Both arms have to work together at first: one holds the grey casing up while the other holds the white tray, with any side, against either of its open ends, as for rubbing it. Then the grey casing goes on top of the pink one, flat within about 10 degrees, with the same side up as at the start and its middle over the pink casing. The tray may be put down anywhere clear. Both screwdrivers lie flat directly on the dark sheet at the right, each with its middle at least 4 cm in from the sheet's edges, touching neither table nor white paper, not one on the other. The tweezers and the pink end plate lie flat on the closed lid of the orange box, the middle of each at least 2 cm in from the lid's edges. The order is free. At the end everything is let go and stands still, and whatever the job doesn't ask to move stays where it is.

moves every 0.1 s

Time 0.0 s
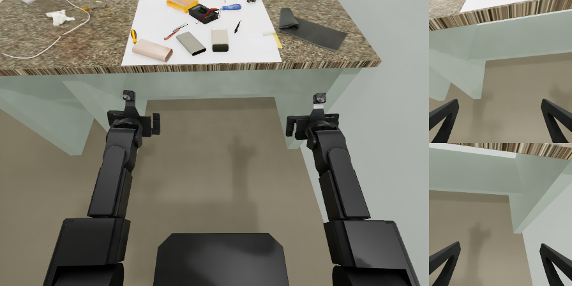C561 R576631348511554584599486496099e580608230 L437629350489551586599515504099e432608232

R501493492495500500500 L512497496498509500500 B500500502
R503487483491499500500 L524493493496517500500
R504468474488498502500 L533487488495526502500
R510462463483498502500 L541484484494533503500
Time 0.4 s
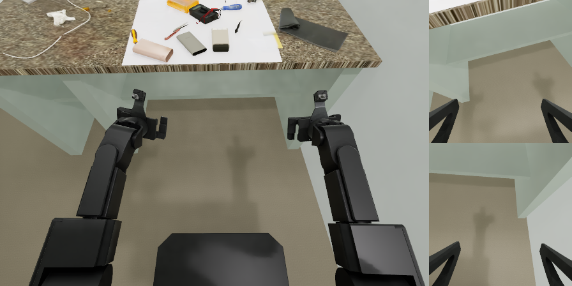C561 R574628339507571570600490501099e581608230 L450628347514558580596512474099e427606233

R516453460482499502500 L544483483493535505500
R515450460481500502500 L544482486494534506500
R513450463483500503500 L546475492497535506500
R511451468485500504500 L547476491496536506500
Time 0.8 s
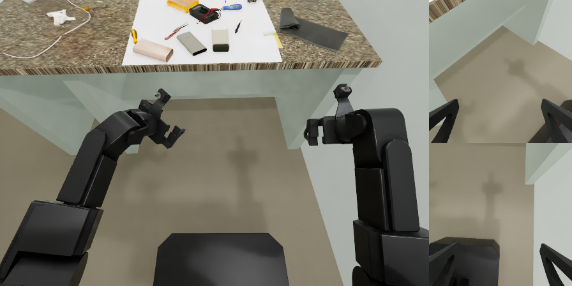C561 R576615322497590544600502502099e592602230 L469623339547568557570511429099e416600242

R512460477490501502500e637404532 L546482489496535507500
R518474471487497494500e623397532 L544486490496534508500
R511487477490497494500e569428521 L543490488495533509500
R503492492499496495500 L542490489496533510500
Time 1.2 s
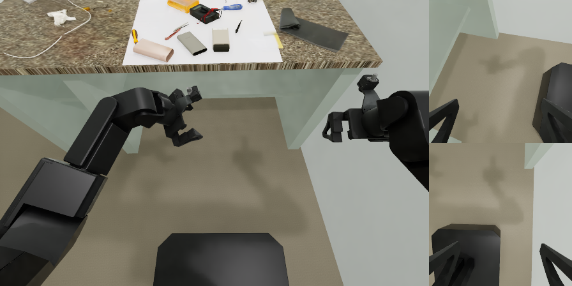C561 R582606315500595533600500501099e627575239 L488617332560576525525511404099e415592261

R492498500 L546489489496534510500
R495498499e508487506 L550490489497534510500
R496498499e511482509 L555489488498535509500
R501496499 L553490486498535510500
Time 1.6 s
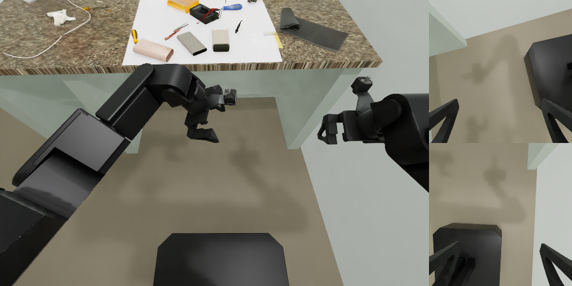C561 R580607315498595532600501503099e629573241 L504613326555583497481509402099e423582281

R503495502 L551491487500534511500
Re509482508 L551490487501534511500e554446556
Re511478511 L550490487502534511500e562444548
R503498499 L545489490505534513500
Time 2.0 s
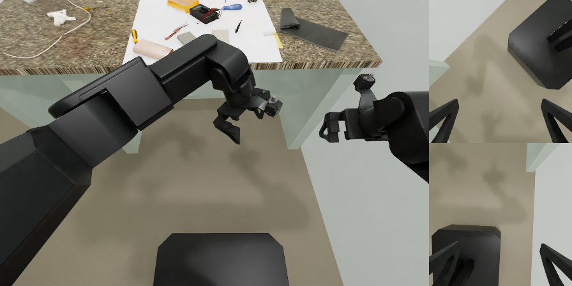C561 R581605316499594534600500503099e631568243 L525608319532591474430504429099e446561303

L540491491504525509500
R498502498e507484508 L532495491502518507500
R498502498e507483508 L511495498502509504500
R504498500 L501496506504503503500
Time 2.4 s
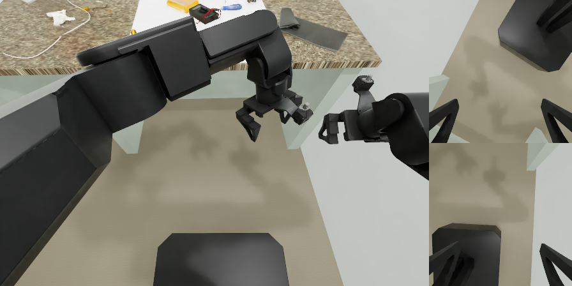C561 R580606315499594533600500503099e633565245 L535606317518594472416501446099e462546310

R502498501 L501501499
L502501498
L502501498
L502501498
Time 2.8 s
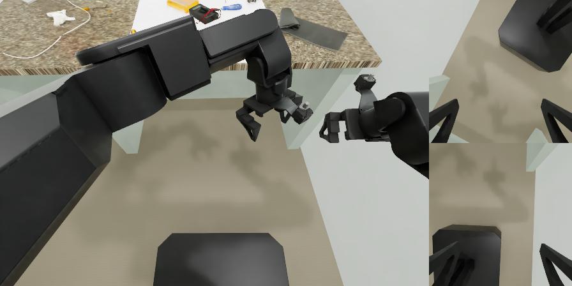C561 R580606315499594534600500502099e633564245 L535606317519594472416501446099e462546310

L501501498
L501500498
L501500498
hold
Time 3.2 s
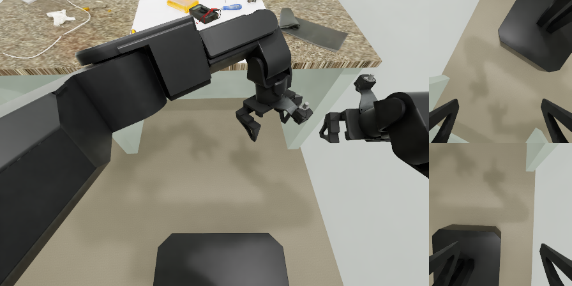C561 R580606315499594534600500503099e633564246 L535606317519594472416501446099e462546310

hold
B504502500
B509505500
B513507500
B517509500
B519510501
B519510500
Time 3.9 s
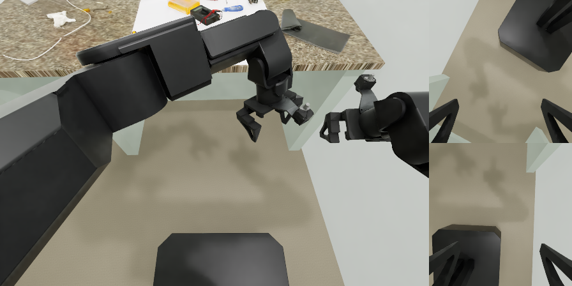C560 R581600317499594534600500501099e634558247 L536600320518594472415501447099e463541313

B519510500
B519510500
B519510500
B519510500
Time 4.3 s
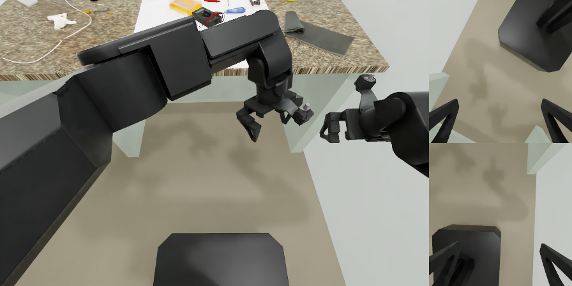C560 R580604319499594534600500503099e634562249 L535605320519594472416501446099e462545313

B519510500
B519510500
B519510500
B519510500
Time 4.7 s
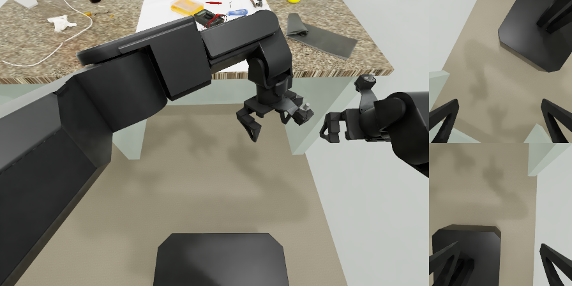C560 R583606317499594534600500502099e636564247 L538606319518594472415501447099e465547312

B519510500
B519509500
B519509500
B519510500
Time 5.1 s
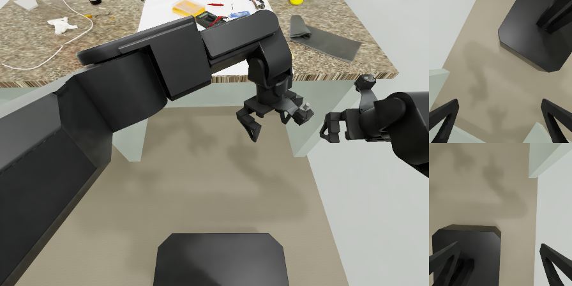C560 R581605317499594534600500502099e634562248 L536605320518594472415501447099e463545312

B519510500
B519510500
B519510500
B520510500
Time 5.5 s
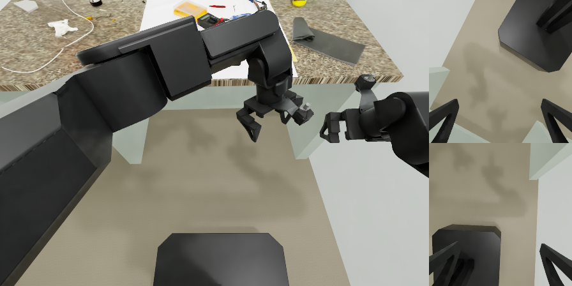C560 R581603317499594534600500502099e633561247 L535603319518594472415501447099e463543312

B519510500
B520510500
B519510500
B519510500
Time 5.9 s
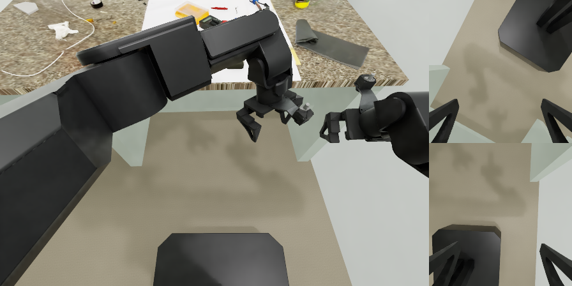C560 R580605316499594534600500503099e633563247 L535605318519594472416501446099e462545310

B519510500
B519510500
B519510500
B519510500
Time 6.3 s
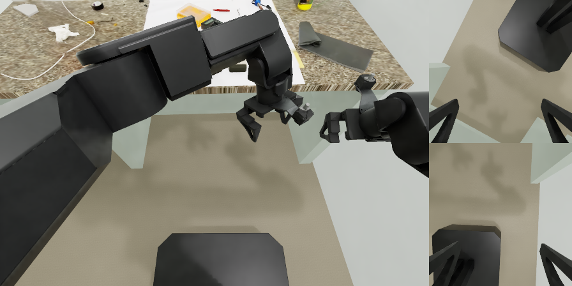C560 R580604316499594534600500503099e633562247 L535604318519594472416501446099e462544311

B519510500
B519510500
B519510500
B520509500
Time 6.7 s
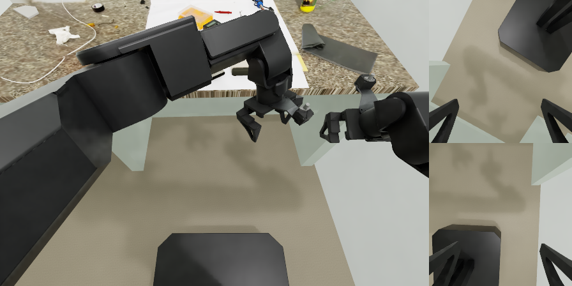C560 R576601321499594534600500503099e629559251 L531601323519594472416501446099e458542315

B520509500
B520509500
B519510500
B519510500
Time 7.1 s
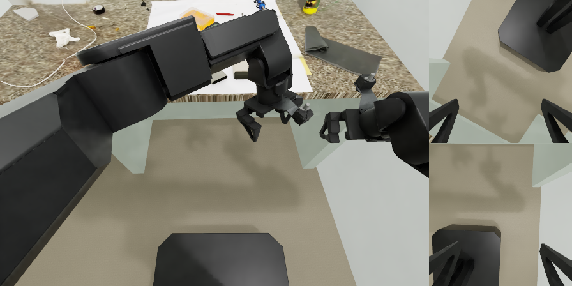C560 R581605317499594534600500502099e634563247 L536606319518594472415501447099e463546312

B519510500
B519510500
B519510500
B519510500
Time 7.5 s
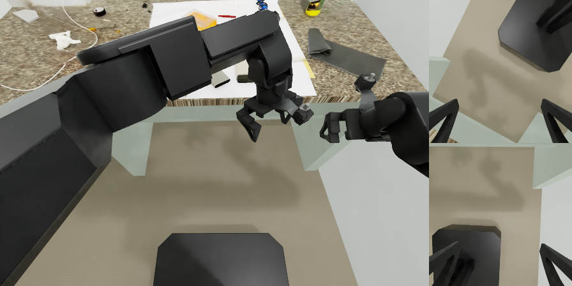C560 R582603317499594534600500503099e635561248 L536604319519594472416501446099e464544311

B519510500
B519510500
B519510500
B519510500
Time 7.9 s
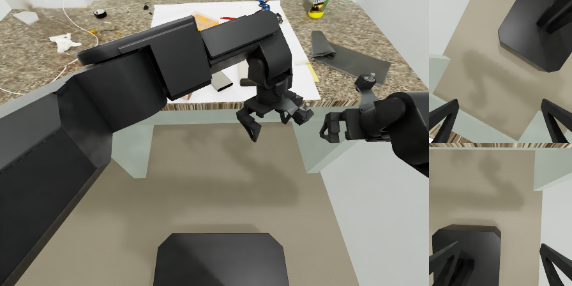C560 R584604315499594534600500502099e637561245 L539604317518594472415501447099e466544309

B519510500
B519510500
B519510499
B519510500
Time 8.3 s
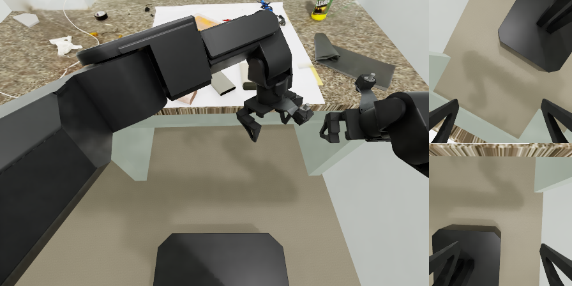C560 R580605318499594534600500503099e633563249 L535605320519594472416501446099e462546312

B519510500
B520510500
B520510500
B520510500
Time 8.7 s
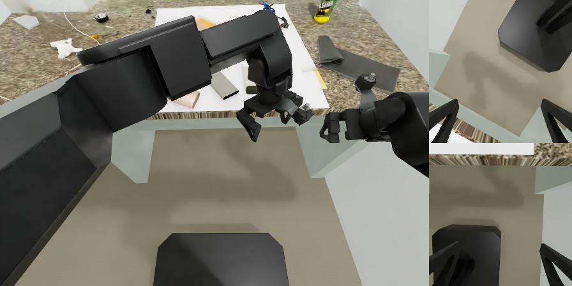C560 R583600316499594534600500503099e637558247 L538601318519594472416501446099e465541310

B519510500
B519510500
B519510500
B519509500
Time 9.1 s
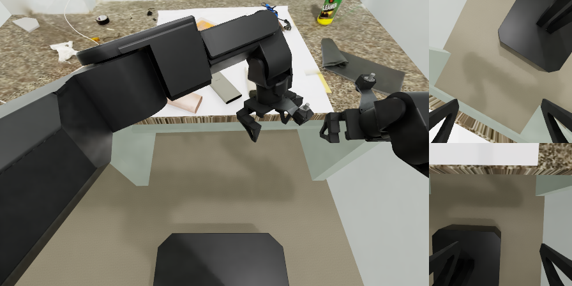C560 R582605316499594534600500502099e634562246 L536605318518594472415501447099e464545311

B519509500
B519510499
B519510499
B519510500
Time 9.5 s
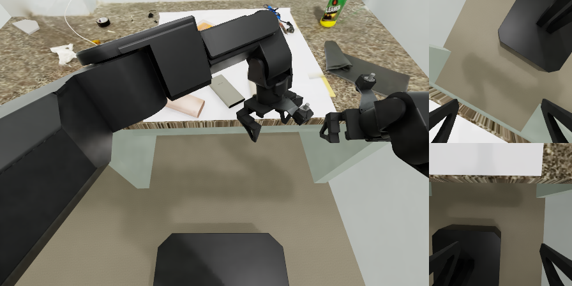C559 R580602318499594534600500502099e633560248 L535602320518594472415501447099e462543313

B519510500
B519510500
B519510500
B519510500
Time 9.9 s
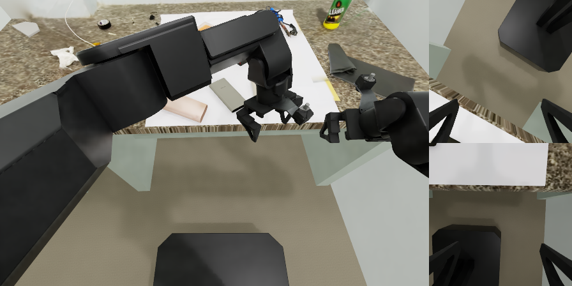C560 R579603320499594534600500504099e632561250 L533603321519594472416501446099e461544313

B520510500
B520510500
B520510500
B519510500
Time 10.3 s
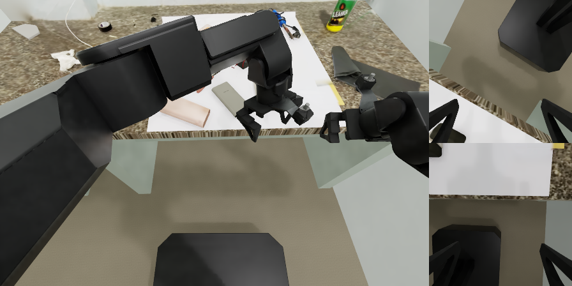C560 R580603318499594534600500502099e633561248 L534603320518594472415501447099e462544313

B519510500
B519510500
B519510500
B519510500
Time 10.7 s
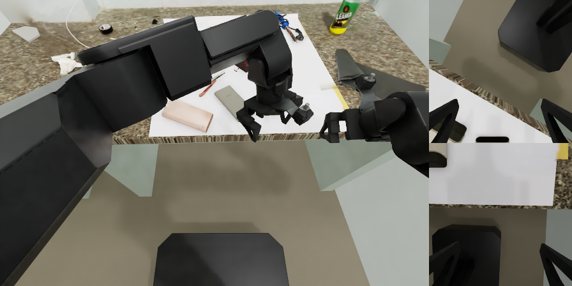C560 R583607317499594534600500503099e636565247 L538607319518594472416501446099e465547311

B519510500
B519510500
B519510500
B519509499
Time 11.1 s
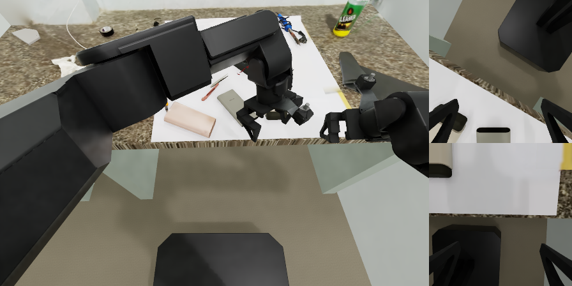C560 R579604318499594534600500503099e632562248 L533604320518594472416501446099e461545312

B519509500
B519509500
B519510500
B519510500
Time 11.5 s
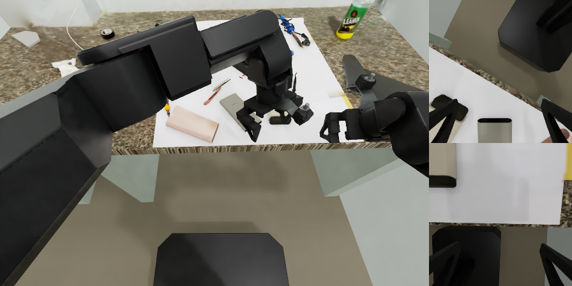C560 R578604316499594534600500502099e631562247 L533605318518594472415501447099e460545311

B519510500
B519510500
B519510500
B519510500
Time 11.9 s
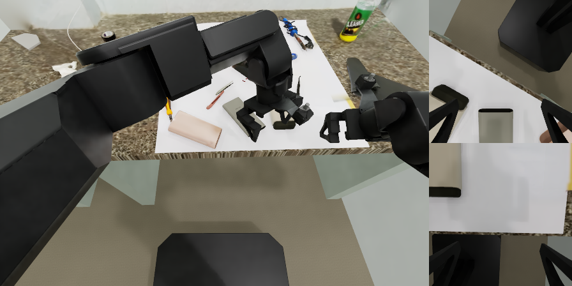C560 R582604317499594534600500503099e635562247 L536604318519594472416501446099e464545311

B520510500
B520510500
B520510500
B519510500
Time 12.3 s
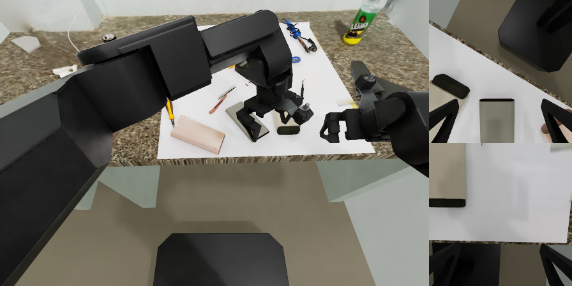C560 R579604317499594534600500503099e632562247 L534605319519594472416501446099e461545311

B519510500
B519510500
B519510500
B519510500
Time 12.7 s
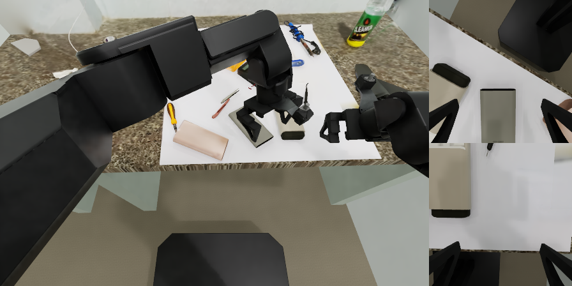C560 R579605316499594534600500503099e632563246 L533606318518594472416501446099e461546310

B519510500
B519510499
B519510499
B519510500
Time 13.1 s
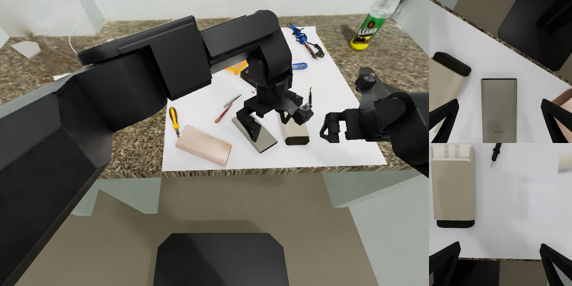C561 R579606317499594534600500503099e632564247 L534607318518594472416501446099e461547311

B519510500
B519510500
B519510500
B519510500
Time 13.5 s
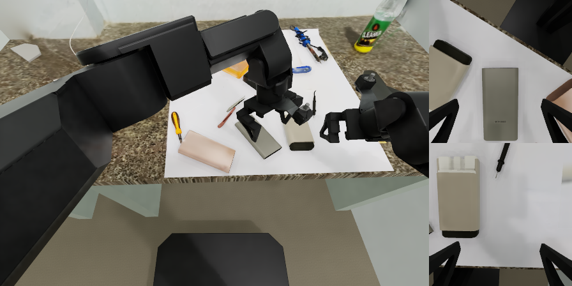C561 R581601313499594534600500503099e634559244 L535602315519594472416501446099e463542307

B519510500
B519509500
B520509500
B520509500
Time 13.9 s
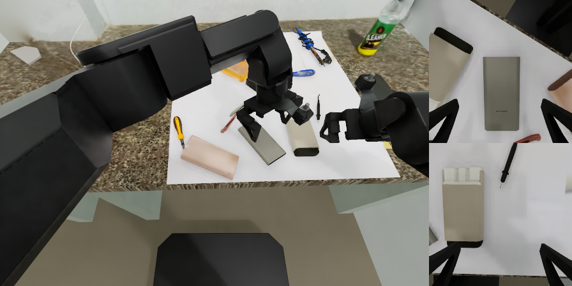C560 R584604314499594534600500502099e636562244 L538605316518594472415501447099e466545309

B520510499
B519510500
B519510500
B519510500
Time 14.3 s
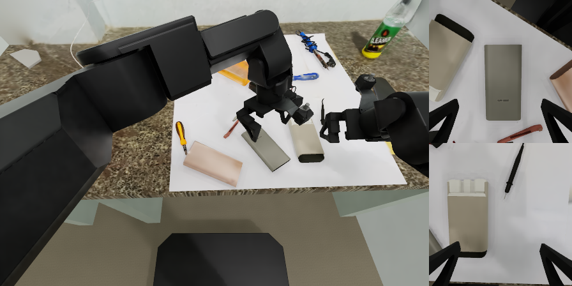C560 R580602316499594534600500504099e634560247 L535603318519594472416501446099e462543310

B519510500
B519510500
B519510500
B519510500
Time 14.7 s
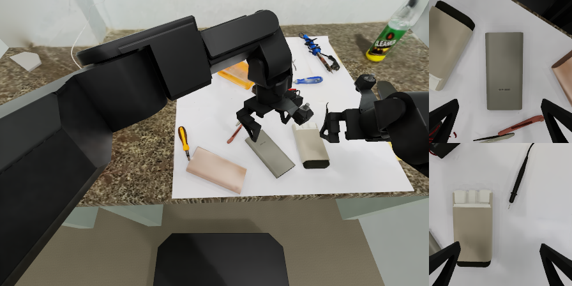C560 R582605318499594534600500503099e635563249 L537605320519594472416501446099e464545312

B519510500
B515508500
B510505500
B506503500
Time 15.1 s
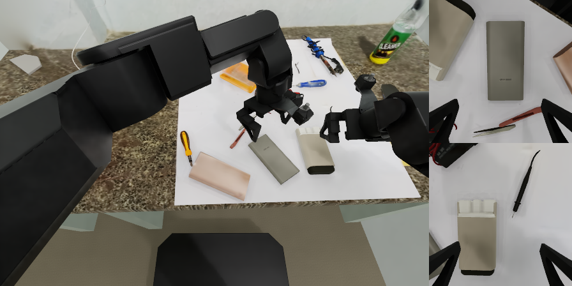C560 R580608314498594534600500504099e634565245 L535608315519594472416501445099e463548307

hold
hold
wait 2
L500505492499499500500
L500510483
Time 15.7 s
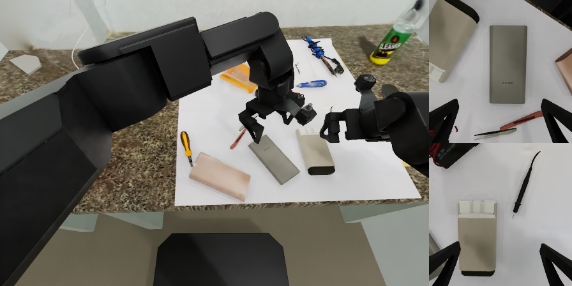C560 R580608314498594534600500504099e635565245 L537608313521594471417501444099e463548307

L497518484e497496501
Re505487507 L496522487e498499500
Re505487507 L495514495501501503500
R504497501 L497502498
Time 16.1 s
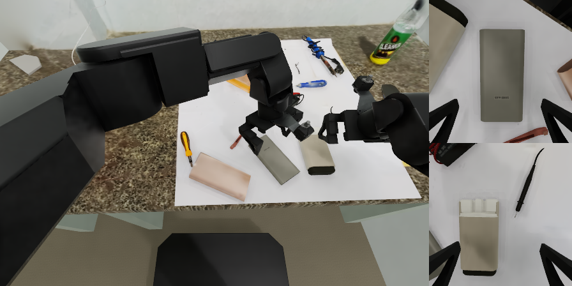C560 R580608314498594533600500504099e635563247 L537615309519594471417500444099e463548307

R503498502 L498500500
L498499501
L498499501
L498499501
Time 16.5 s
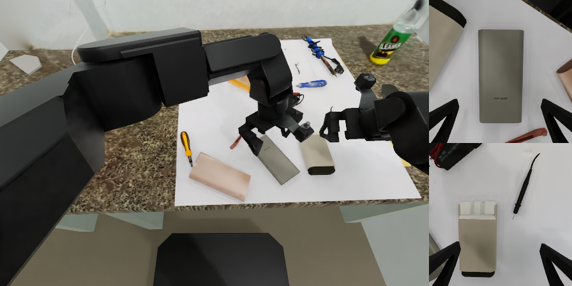C560 R580607314498594534600500504099e635563246 L537615309519594471417499444099e463548307

L500506499
L501513497
L504518493
Re503489506 L506522488e508504498
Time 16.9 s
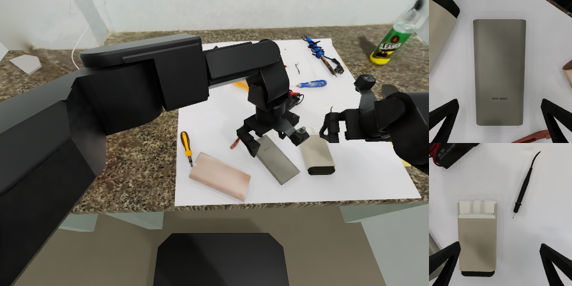C560 R580608314498594534600501504099e636562247 L537619309519594472417500444099e463550306

Re504487507 L507518489e508497500
R502497500 L501515494502502502500
L506503498
R498500499 L506499497
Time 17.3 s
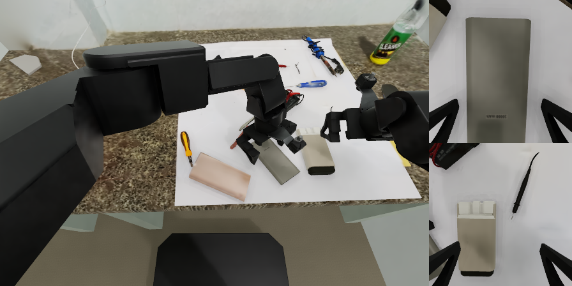C560 R581607314499594534600500504099e637559248 L536624307519594471418499443099e464550306

L506499497
L506499496
R499501499 L506499497
L506499496
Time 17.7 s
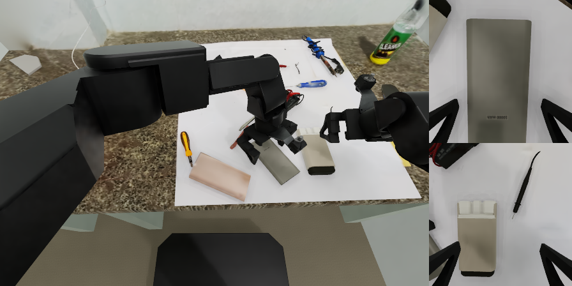C560 R581608314498594534600500504099e636559248 L537624307519594472418500443099e464550306

L504499497500501500460
L501500498499500500460
L500500500500500500465
L500500500500500500485
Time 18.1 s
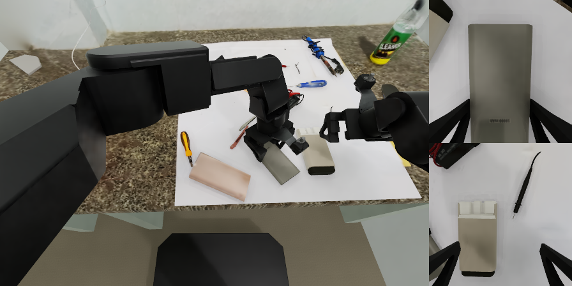C560 R580608314498594534600500504099e636559248 L538624307519594472417500444067e465550306

L500500499499500500485
L500500500499500500485
hold
hold
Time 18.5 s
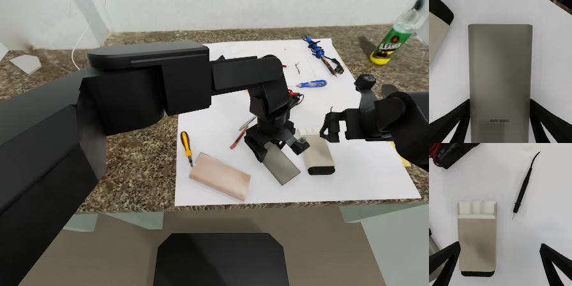C560 R581608314498594534600500504099e637559248 L538624306519594471417500444067e465549306

L500488500
L500476500
L499462505501498499490e493464510
Re502492504 L496453509503496500490e490452512
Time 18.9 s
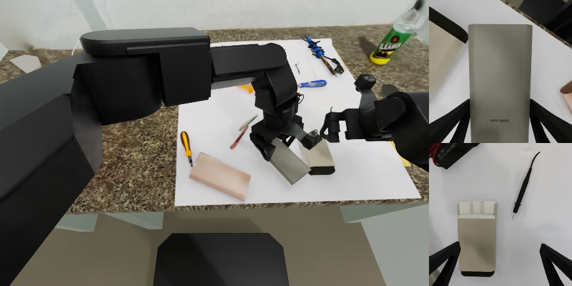C560 R580608314498594534600501504099e637559248 L541614304521593469419499441067e464544308

Re502491505 L486465516505485502490
R501498500 L483480519502472501490
L476496517500469502490
L480500514500468501490
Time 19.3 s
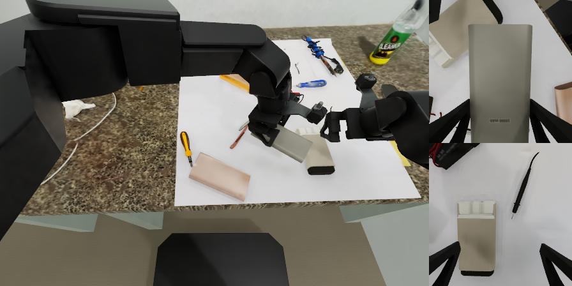C560 R581607314498594534600500504099e637557249 L537607313529594483449500414067e454536309

R494499493 L485498512500468500490
R489496485 L485499507499468499490
R480494472e500495505 L488501504498470498490e467525491
R474493464e499496509 L489499503498473498490e473526490
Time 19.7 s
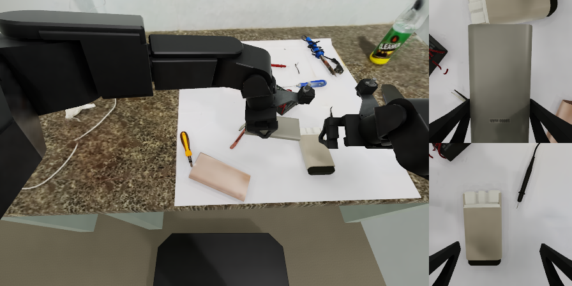C560 R577606307500594534600500501099e637557250 L533607319532595499494501400067e443540308

R475496468499496500500 L495498499498485497490
R478499477499497501500 L497497496499497497490
R486510489 L497497499
R488515499499497502500 L496498501
